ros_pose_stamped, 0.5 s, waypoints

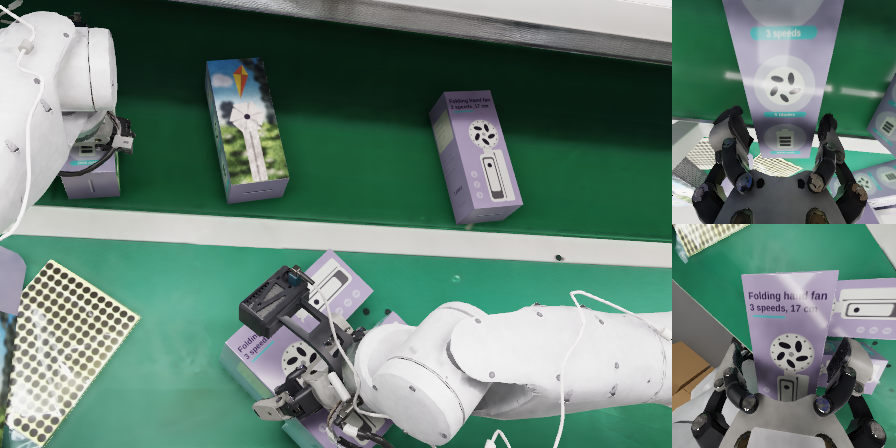R 237 83 113, 12 36 -93, 71 -68 -17, 120. L 524 345 45, 17 2 -98, 15 -99 0, 95. Camera 135 211 849, 35 -22 -91, -1 -97 23
right_pose: {position: {x: 0.2367, y: 0.0830, z: 0.1128}, orientation: {x: -0.909, y: -0.369, z: -0.126, w: 0.145}}
right_gripper: {position: 0.1196}
left_pose: {position: {x: 0.5244, y: 0.3445, z: 0.0448}, orientation: {x: -0.993, y: -0.073, z: -0.088, w: 0.006}}
left_gripper: {position: 0.0946}

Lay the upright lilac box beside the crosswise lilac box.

right_pose: {position: {x: 0.2368, y: 0.0832, z: 0.1127}, orientation: {x: -0.909, y: -0.369, z: -0.127, w: 0.146}}
right_gripper: {position: 0.1202}
left_pose: {position: {x: 0.5244, y: 0.3427, z: 0.0451}, orientation: {x: -0.994, y: -0.070, z: -0.088, w: 0.005}}
left_gripper: {position: 0.0449}
